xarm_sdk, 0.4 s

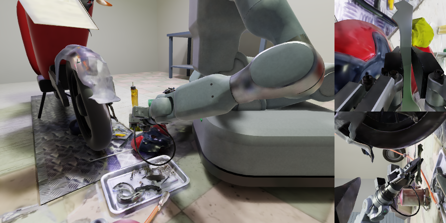R 212 -226 228, 63 78 3, 6 -2 -100, 80. L 325 4 159, 42 -74 -53, 1 -58 82, 11. Camera 196 767 497, -1 -94 -33, -100 1 0
right.set_servo_cartesian([211.9, -226.4, 227.9, -88.5, -3.4, -38.8])
right.set_gripper_position(669)
left.set_servo_cartesian([324.9, 4.3, 159.2, 122.9, -13.4, 20.9])
left.set_gripper_position(94)

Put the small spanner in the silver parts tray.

right.set_servo_cartesian([211.7, -225.9, 227.6, -88.4, -3.2, -38.9])
right.set_gripper_position(674)
left.set_servo_cartesian([335.1, 84.8, 120.3, 143.9, -20.0, 21.8])
left.set_gripper_position(0)
